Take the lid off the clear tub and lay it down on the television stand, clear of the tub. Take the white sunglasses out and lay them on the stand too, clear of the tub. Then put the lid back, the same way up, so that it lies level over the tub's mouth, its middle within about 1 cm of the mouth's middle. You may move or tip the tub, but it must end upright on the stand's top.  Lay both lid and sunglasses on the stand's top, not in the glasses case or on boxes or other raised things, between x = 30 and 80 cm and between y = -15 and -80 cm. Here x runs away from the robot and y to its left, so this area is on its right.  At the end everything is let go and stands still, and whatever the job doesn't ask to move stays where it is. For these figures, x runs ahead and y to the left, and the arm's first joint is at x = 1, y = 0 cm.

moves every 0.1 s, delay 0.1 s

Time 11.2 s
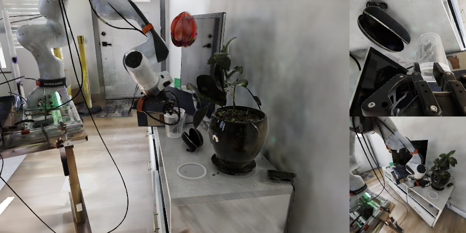C520 R490600529533576556411505545028e402461530

R462502580514505492500
R471508569510504493500
R483512550505503495500
R492517537502501497500
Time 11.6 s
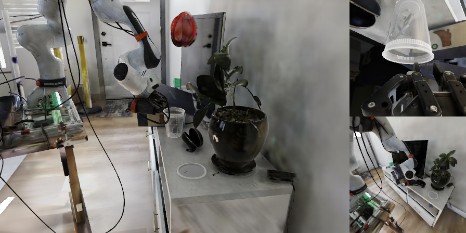C520 R483601554542563566414504551028e400459531

R494516520
R493514509
R494510501497501499500
R494508498496501499500
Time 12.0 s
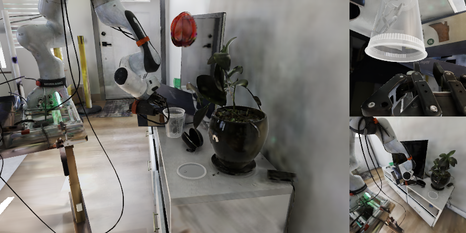C520 R483603562543559568414503551028e402461532

R493507498496501500500
R492507498496500500500
R491506500497500501500
R492503500
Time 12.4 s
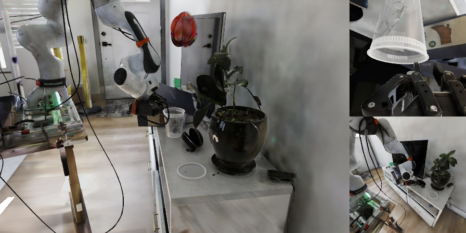C520 R483604561544560566415505552028e403461532

R494501500
R497499499
R499497499
R500497499
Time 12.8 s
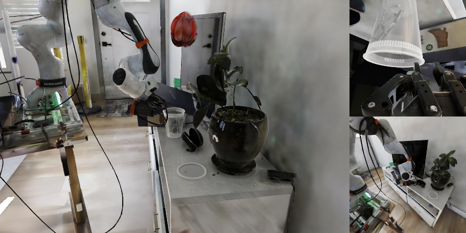C520 R482606562544562566415505552028e403461532

R500496500
R500496500
R500496500
R500497500
R499498500
hold
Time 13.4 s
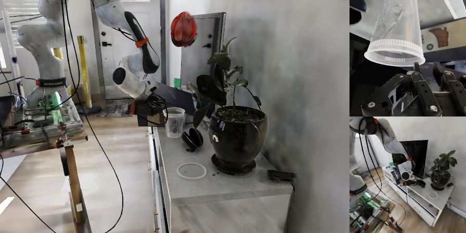C520 R482605561544562565415506552028e403461532

hold
hold
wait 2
R507509510
R514518520
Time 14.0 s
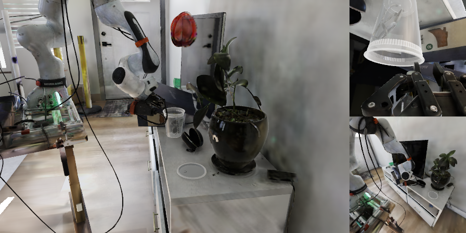C520 R481605561544562565415505552028e403460533

R517524525
R520529526
R517527517
R514523507e520519509
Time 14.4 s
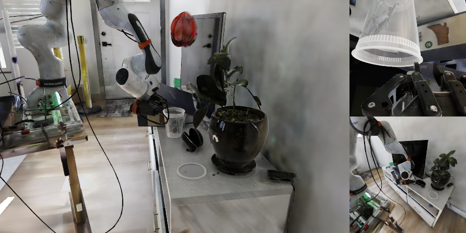C520 R484607568543562566415504552028e406462536

R511516501
R509511498
R508509497e507512492
R507509498e506511489
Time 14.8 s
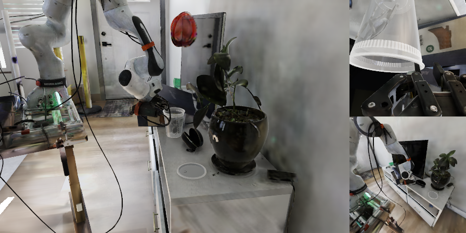C520 R485610570543563565415504552028e409464540

R506509499e505511487
R504507500
R502505500
Re500503491
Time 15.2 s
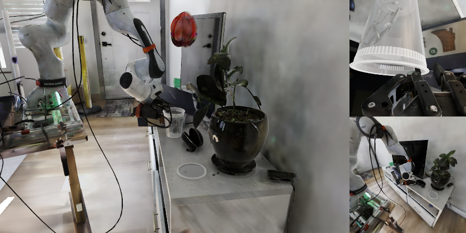C520 R487612569543562565415504553028e411466540

Re498501491
R500497500e497499492
R499497500e496499492
R499497500
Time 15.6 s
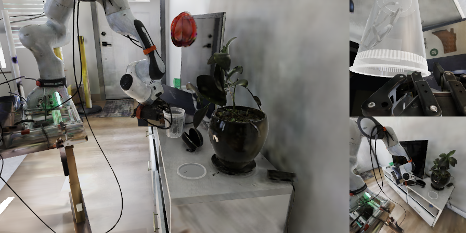C520 R487613569544561566415504553028e411467539

R498499499
R498499500e497499494
R498499500e497499494
R498499500
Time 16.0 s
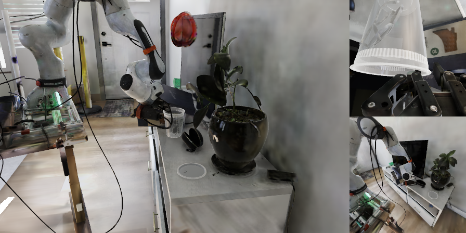C520 R487613569544561566415504553028e411467539

R497499500
R497499499e498499496
R497499500e498499495
R498499500
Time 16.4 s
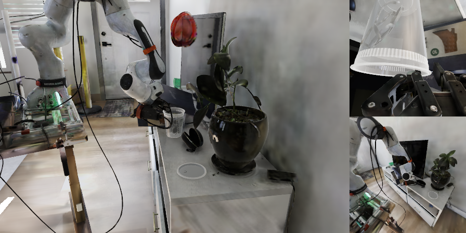C520 R487613569544561566415505552028e411467539

R498498501
R498498501e497499495
R498498501e497499495
R498498502e497499494
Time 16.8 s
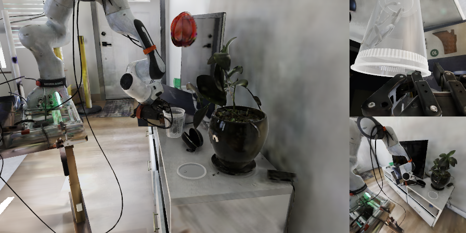C520 R487613569543562565415505552028e411467539

R499498501e497500492
Re498501491
hold
R500499500501500500472e501500502
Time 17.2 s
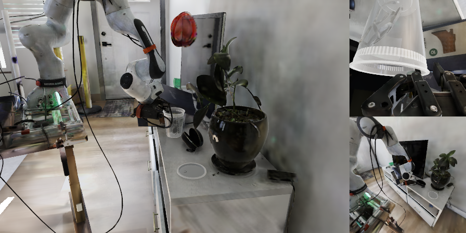C520 R487613569543562565414505551028e411466540

R500499500501500500472
R500499499501500500475
R500500500500500500485
R500500500500500500492
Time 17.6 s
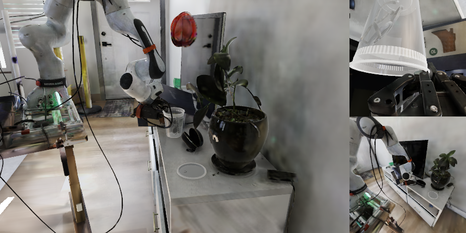C520 R487612569543562566414505552008e411466540

R500500501500500500492
R500500501500500500492
hold
hold
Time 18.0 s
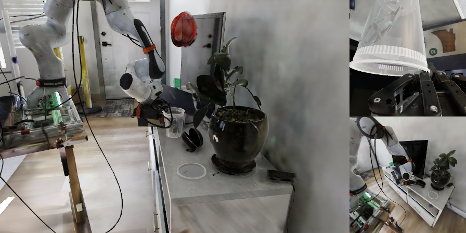C520 R487612569543561566414505551008e411466540

hold
hold
hold
hold
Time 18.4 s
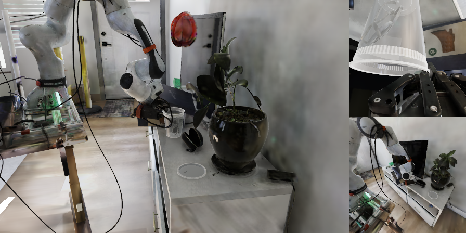C520 R486612570543562566414506551008e411466541

R502484498501502501492
R502467497501502502492
R507457488507509509492
R509452479512516518492
R511461470518522526492
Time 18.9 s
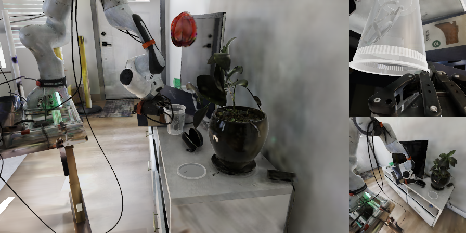C520 R489605568544561566416504554008e408462542

R512472465520525531492
R512485464522527533492e498500492
R515495463523528534492
R518503464523528534492
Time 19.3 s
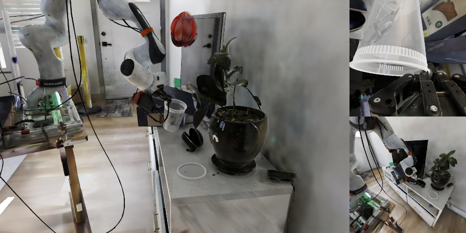C520 R492595558544561566432474569008e403458542

R521509466523528534492
R522518468523527534492
R522526468524527535492
R521533468524527535492
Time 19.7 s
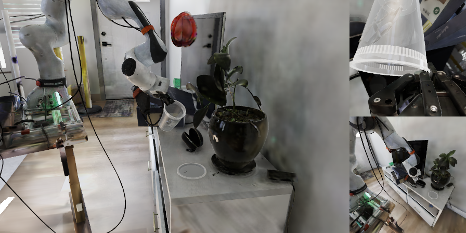C520 R495594549544560567463444574007e404459539

R521538468524528535492
R522540468523528535492
R522540469523528535492
R521539469523526534492
